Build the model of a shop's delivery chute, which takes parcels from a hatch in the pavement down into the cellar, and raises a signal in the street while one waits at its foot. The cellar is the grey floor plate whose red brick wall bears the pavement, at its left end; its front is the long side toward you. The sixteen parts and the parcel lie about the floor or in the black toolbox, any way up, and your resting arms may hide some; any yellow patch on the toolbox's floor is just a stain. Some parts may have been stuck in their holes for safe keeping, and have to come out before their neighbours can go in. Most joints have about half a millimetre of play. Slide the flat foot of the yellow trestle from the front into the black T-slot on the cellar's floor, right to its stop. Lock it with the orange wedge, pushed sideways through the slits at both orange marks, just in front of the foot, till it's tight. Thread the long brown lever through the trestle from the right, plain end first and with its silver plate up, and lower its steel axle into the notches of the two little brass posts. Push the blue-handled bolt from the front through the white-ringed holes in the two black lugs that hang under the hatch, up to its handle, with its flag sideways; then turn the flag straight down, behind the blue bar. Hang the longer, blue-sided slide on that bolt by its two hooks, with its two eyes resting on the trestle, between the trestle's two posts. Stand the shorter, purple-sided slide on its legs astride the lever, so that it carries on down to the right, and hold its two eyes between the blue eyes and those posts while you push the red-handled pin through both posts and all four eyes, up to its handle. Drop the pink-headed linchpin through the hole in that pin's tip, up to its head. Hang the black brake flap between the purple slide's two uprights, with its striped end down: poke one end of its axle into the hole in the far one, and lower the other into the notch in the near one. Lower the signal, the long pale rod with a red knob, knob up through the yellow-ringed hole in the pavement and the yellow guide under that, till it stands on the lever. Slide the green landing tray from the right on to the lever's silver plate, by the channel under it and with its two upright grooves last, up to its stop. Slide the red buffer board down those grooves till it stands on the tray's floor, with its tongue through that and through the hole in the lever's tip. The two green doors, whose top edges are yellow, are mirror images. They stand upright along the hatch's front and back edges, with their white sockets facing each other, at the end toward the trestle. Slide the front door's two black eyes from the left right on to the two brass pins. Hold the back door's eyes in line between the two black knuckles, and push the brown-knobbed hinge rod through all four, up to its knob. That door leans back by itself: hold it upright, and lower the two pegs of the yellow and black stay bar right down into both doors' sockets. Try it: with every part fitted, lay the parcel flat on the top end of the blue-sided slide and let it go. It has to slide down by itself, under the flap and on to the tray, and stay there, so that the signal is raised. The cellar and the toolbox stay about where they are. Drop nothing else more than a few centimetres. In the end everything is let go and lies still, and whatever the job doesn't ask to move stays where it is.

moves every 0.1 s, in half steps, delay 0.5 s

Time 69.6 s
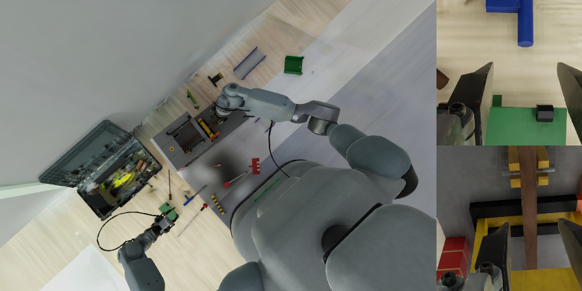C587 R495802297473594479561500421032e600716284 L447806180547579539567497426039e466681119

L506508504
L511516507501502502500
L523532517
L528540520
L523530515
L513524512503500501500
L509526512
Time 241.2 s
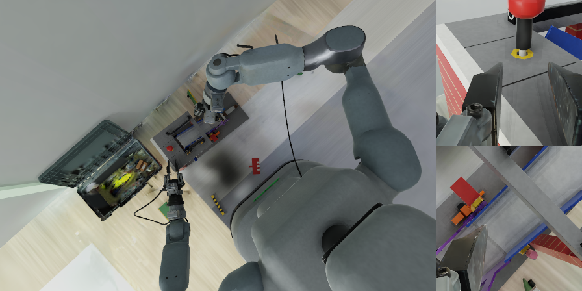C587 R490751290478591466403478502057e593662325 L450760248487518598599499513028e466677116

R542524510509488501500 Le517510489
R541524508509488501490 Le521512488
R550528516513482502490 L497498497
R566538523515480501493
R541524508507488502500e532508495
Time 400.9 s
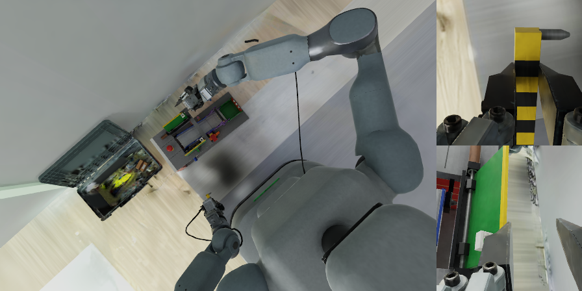C587 R459738300428564472438459566030e593646328 L490779202475588540586501551014e456662120

R545508484504492516500 L518476519511512507490e509500490
R555492476510488526500 L521466535515520512490e509502490
R558508485506492517500e559522492 L518474525512516509490
R557508475503490514500e554524489 L517476524511514507490
R557494471505488519500 L517472530513516508490
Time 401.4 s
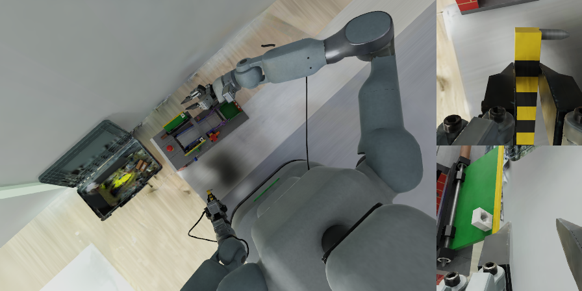C587 R468738302417550474445441559030e606650328 L492767209471577557590502543014e457658117

R568500471504490522500 L522470530513518508490
R545504477502492512500 L512482517506510506490
R548508479502492510500 L511482517506510506490
R556496473504488518500 L517472530513516508490
R572506470505488519500 L521470535514520510490
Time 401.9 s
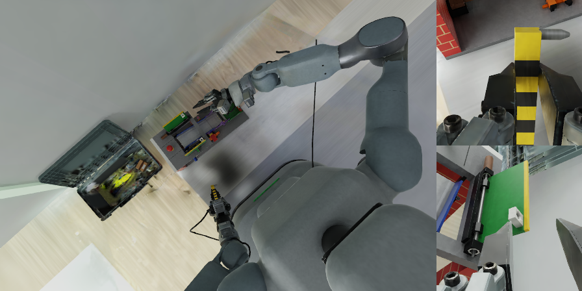C587 R481736297412536469453426549030e618654326 L496759217475567570596506529014e458658116

R546506479502494512500e533516486 L511484519508512505490
R543506478502494512500e531518485 L515474529512516509490
R552496466505488519500 L522460543518524515490
R539504478502492512500 L515472529512516509490
R521508488500496506500 L515474531513516508490
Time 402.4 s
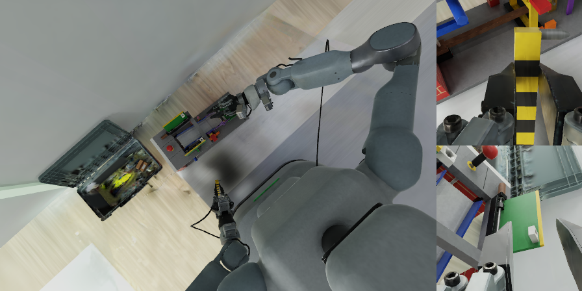C587 R495735291411523461461417541030e628656323 L501753224481558579598511516014e458658116

R515502484503496509500 L523460545519524512490
R512504487502496506500 L513472531514516510490
R500504494 L512470534514516510490
R492502496 L523458545517524513490
R492500496 L513468536513516508490
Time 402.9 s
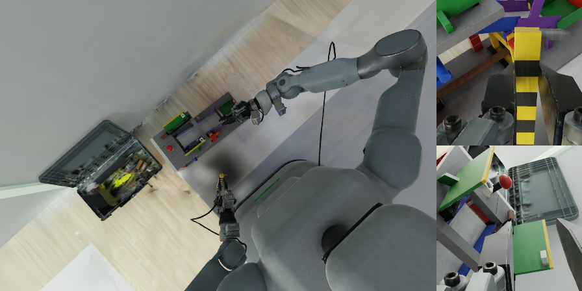C587 R504735285411514456468412536030e633659320 L505746231490547588598518501014e457658117

R496500499 L512468534514516510490
L525458544520524514490e503510501
L515466535514516510490e504508499
L513470531513516508490
L526460542517524513490
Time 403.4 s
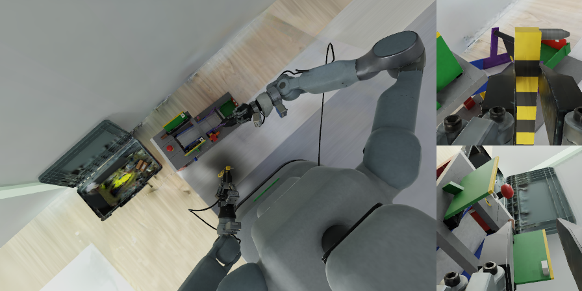C587 R505736283412512454469411535030e633660320 L510738240502535594595528487014e457659117

Re489492506 L512468534514516510490
Re488492507 L510468535514516510490
L521464541518524515490
L511462554522526520490
L499476551519524523490
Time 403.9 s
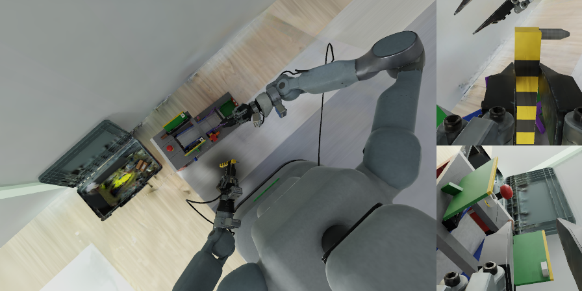C587 R504736282412512454470411535030e632660320 L516730249518523596588541474014e456660119

L482494549517520528490
L473506548513516531490
L459520545512514534490
L454526542510512535490e498524518
L465520527506506521490e503518508
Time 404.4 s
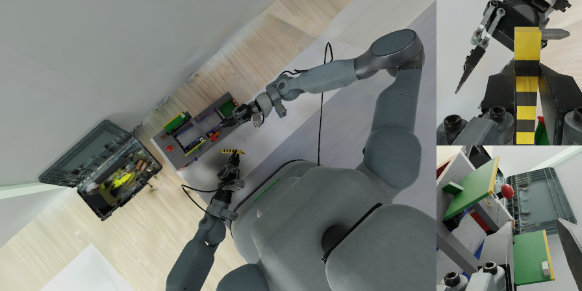C587 R504736282412512454469411535030e631659321 L519723259534514593575557465014e455664123

Re489492506 L472514523506504517490
Re488492507 L480516520507506519490
L473516525507506519490
L483510517504504511490
L484506514502504510490
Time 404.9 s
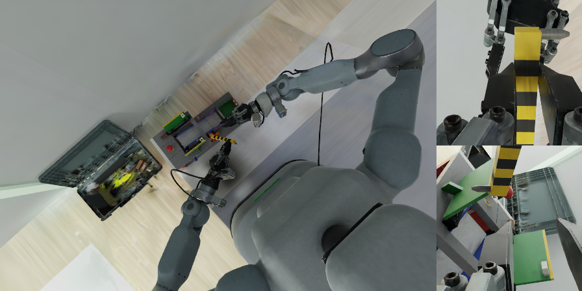C587 R504736283412512454469411535030e631659321 L511727269541516590552577463014e453668128

L490506512502504510490
L488502515505504509490
L493504511505502507490
L491502510503502508490
Re489494506 L494500506
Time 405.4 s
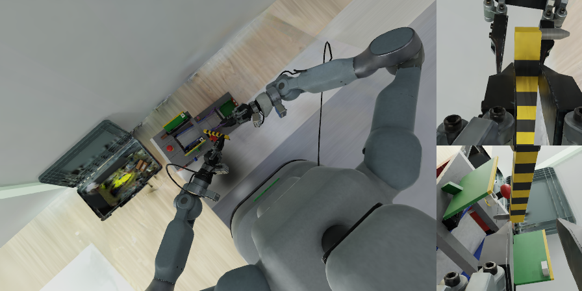C587 R504736283412512454469411535030e630658322 L507732272543519588540584463014e452671131

Re489492506 L495500508501502504490
L496502508502502506490
L496500508504502505490
L498498505
L501496504
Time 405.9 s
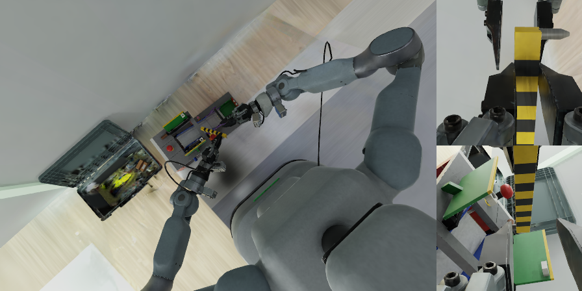C587 R504736283412512455470411535030e630658322 L504733274543520588533587464014e452672132

L503494503
L503494503
L501494502
L501494502
L503496501
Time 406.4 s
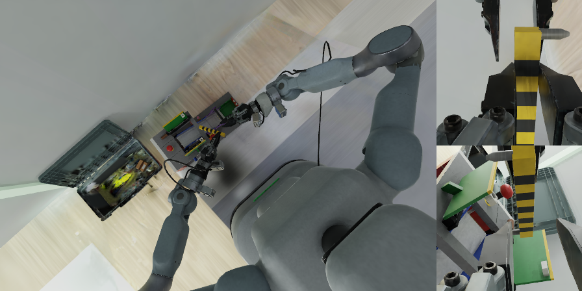C587 R504736283412512454469411535030e628657323 L503734275543520588530589465014e452672133

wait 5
R494502496
R487502492
R475506484501500502500
R467508480
R477504485
R481504488
R480506490
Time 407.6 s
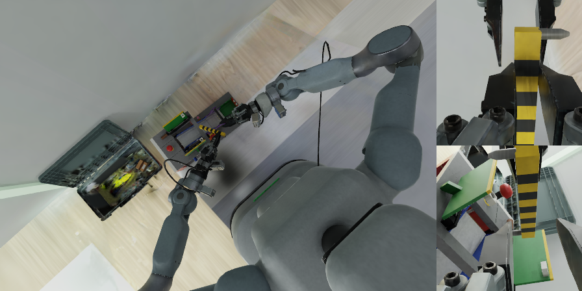C587 R503736282412512455470411535030e627658323 L503733275543520588530589465014e452672133

R478504487
R489504493
R491504493
R491504493
R488502491
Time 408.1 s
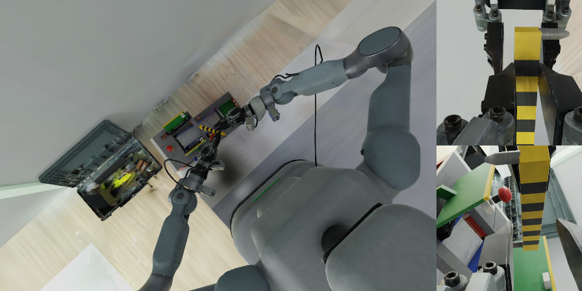C587 R496737278412512455470411535030e622660324 L503733275544520588530589465014e452672133

R489504493
R492502496
R494502496
R492504496
R494502496
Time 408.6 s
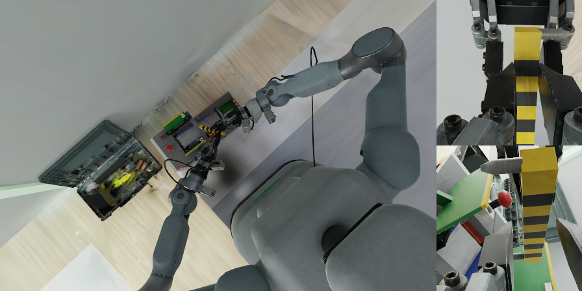C587 R494738277412512455471411535030e619661324 L503733275544520588530589465014e452672133

hold
hold
hold
R499502498500498500470
R500502500500498500470
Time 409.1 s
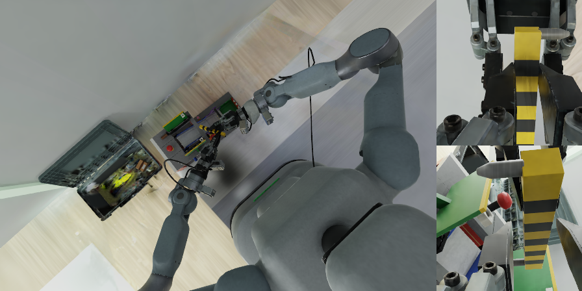C587 R492738276412512455471411535030e618662324 L503733275544520588530589465014e452672133

R500500500500500500480
R502500499500500500487
R502500499500500500487
R502500499500500500487
hold
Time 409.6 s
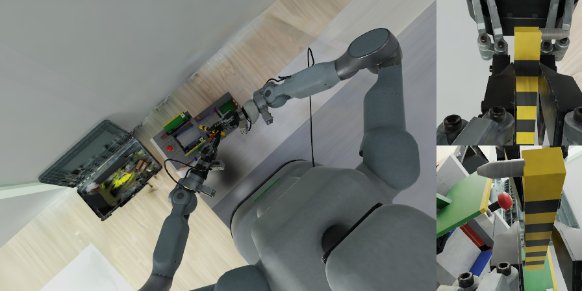C587 R491738276412512454470411534014e618662324 L503733275543520588530589465014e452672133

hold
hold
hold
L498500501500500500516
L498500501500500500516
L498500501500500500514
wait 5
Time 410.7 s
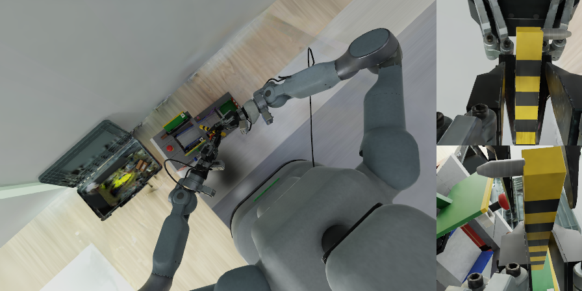C587 R492738276412512454470411534014e618662324 L504733275544520588530589465028e452672133

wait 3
L498500494
L494498489
L486496473
L481492460
L475492454502504506511
L470492453503508509511
L464496466505512515520
L458498477507514521514
L457500494511518526517
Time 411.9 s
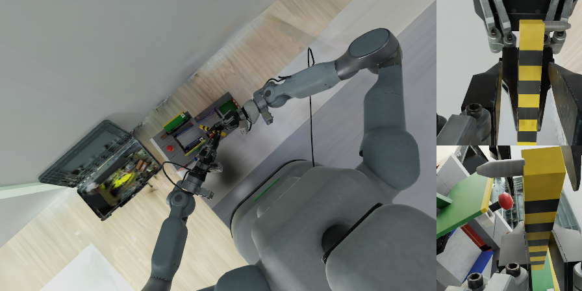C587 R492738276412512454470411534014e618662324 L500732271544519588530589466028e452669131

L457504505515520529511
L459504515515520531507
L460506514513520531500
L460502512515522529500
L460502512515522529500
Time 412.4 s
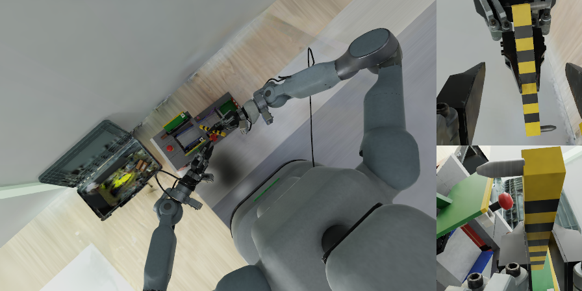C587 R492738276412512454470411534014e618662324 L493731263552521583512594469053e452664127

L458504513513520529500
Re491494503 L460502514515522529500
Re491494503 L460502514515522529500
L459504515515520529500
L460502512515520529500e479484542
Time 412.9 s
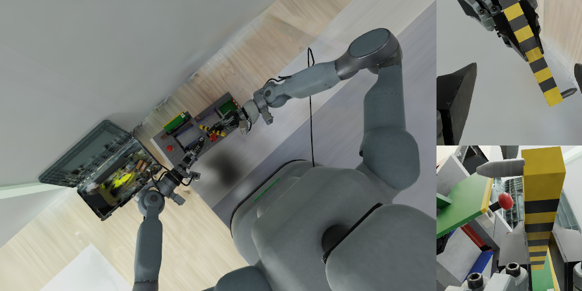C587 R492738276412512454470411534014e618662324 L485732266562526574481597482059e449666133

L462502514515522529500e478478544
L462506512513522531500
L462506512513522531500
L462504512513522529500
L462504514515522529500
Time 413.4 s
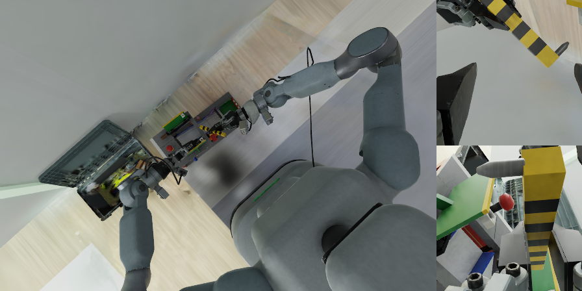C587 R492738276412512454470411534014e617661324 L477733268569534564455589502059e446667142

L464504511515522529500e485476540
L464506511513522529500e486474537
L463506509513524531500
L465504510515522529500
L465504510515522529500
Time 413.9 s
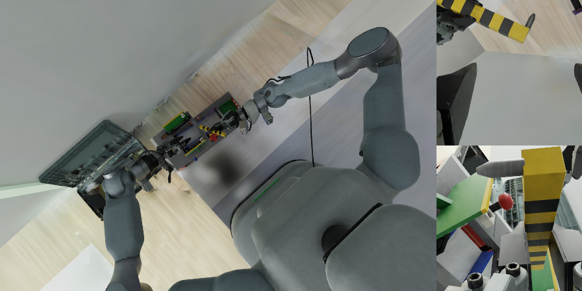C587 R492738276412512454470411534014e617661324 L468734271570545554435572524059e442663152

L465504510513522529500
L465504510513522529500
L465504510515524529500
L465504510515524529500
Re491494503 L467504510512522528500
